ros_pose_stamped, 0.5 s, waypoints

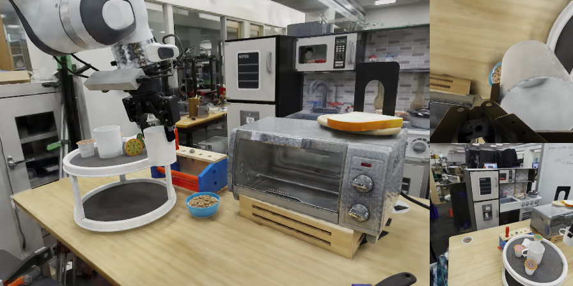R 448 40 264, 20 0 -98, -2 100 -1, 72. Camera -31 -427 433, 81 52 -28, 53 -85 -5
pose: {position: {x: 0.4478, y: 0.0400, z: 0.2640}, orientation: {x: -0.009, y: 0.995, z: -0.003, w: 0.098}}
gripper: {position: 0.0715}

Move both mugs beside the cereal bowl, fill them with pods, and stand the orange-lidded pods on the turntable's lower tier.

pose: {position: {x: 0.4955, y: -0.1299, z: 0.2081}, orientation: {x: 0.128, y: 0.986, z: -0.015, w: 0.105}}
gripper: {position: 0.0567}
